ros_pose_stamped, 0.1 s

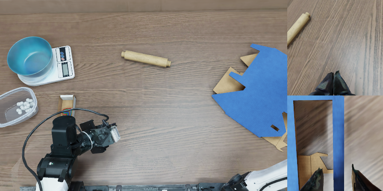R 277 -613 77, 25 -20 -95, -64 -77 -1, 29. L 216 128 128, 53 -66 -54, -85 -36 -40, 0. Camera 26 22 900, 36 0 -93, -2 -100 -1
right_pose: {position: {x: 0.2773, y: -0.6133, z: 0.0769}, orientation: {x: 0.927, y: -0.339, z: 0.154, w: 0.050}}
right_gripper: {position: 0.0290}
left_pose: {position: {x: 0.2162, y: 0.1284, z: 0.1280}, orientation: {x: 0.675, y: -0.559, z: 0.472, w: 0.097}}
left_gripper: {position: 0.0000}

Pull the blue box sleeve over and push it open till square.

right_pose: {position: {x: 0.2772, y: -0.6134, z: 0.0779}, orientation: {x: 0.928, y: -0.335, z: 0.155, w: 0.052}}
right_gripper: {position: 0.0000}
left_pose: {position: {x: 0.2162, y: 0.1285, z: 0.1279}, orientation: {x: 0.675, y: -0.559, z: 0.471, w: 0.096}}
